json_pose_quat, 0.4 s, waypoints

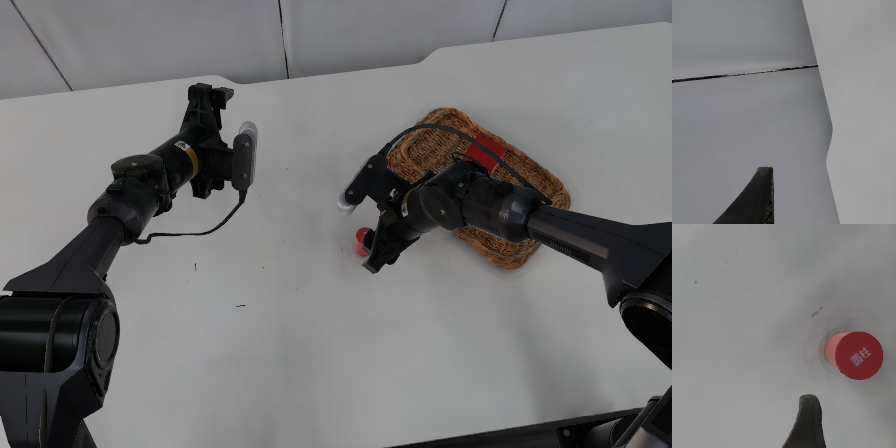R 343 -62 116, 23 26 -94, 73 -68 -1, 60. L 528 144 160, 70 -39 -59, -56 21 -80, 99. Camera 17 61 917, 40 -7 -92, -17 -99 0
{"right": {"position": [0.343, -0.062, 0.116], "rotation": [0.074, -0.902, -0.394, -0.162], "gripper": 0.060}, "left": {"position": [0.528, 0.144, 0.160], "rotation": [0.211, -0.486, 0.748, -0.400], "gripper": 0.099}}

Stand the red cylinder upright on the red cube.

{"right": {"position": [0.361, -0.044, 0.037], "rotation": [0.073, -0.902, -0.394, -0.160], "gripper": 0.058}}
